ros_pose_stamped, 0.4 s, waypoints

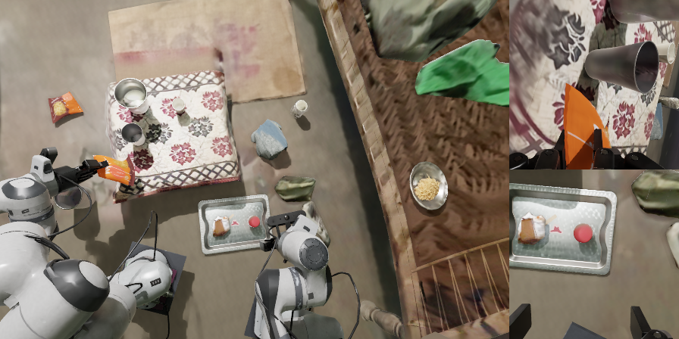R 259 -138 381, 0 0 -100, 46 -89 0, 88. L 328 527 274, 57 -48 -67, 53 -41 74, 24. Camera 289 115 1386, 17 -10 -98, 28 -95 15
right_pose: {position: {x: 0.2586, y: -0.1382, z: 0.3806}, orientation: {x: 0.972, y: 0.236, z: 0.000, w: 0.002}}
right_gripper: {position: 0.0878}
left_pose: {position: {x: 0.3283, y: 0.5270, z: 0.2740}, orientation: {x: 0.824, y: 0.396, z: 0.167, w: 0.369}}
left_gripper: {position: 0.0236}

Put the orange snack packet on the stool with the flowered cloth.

right_pose: {position: {x: 0.2587, y: -0.1382, z: 0.3807}, orientation: {x: 0.972, y: 0.236, z: 0.000, w: 0.002}}
left_pose: {position: {x: 0.3733, y: 0.4515, z: 0.2641}, orientation: {x: 0.825, y: 0.377, z: 0.175, w: 0.382}}
left_gripper: {position: 0.0000}
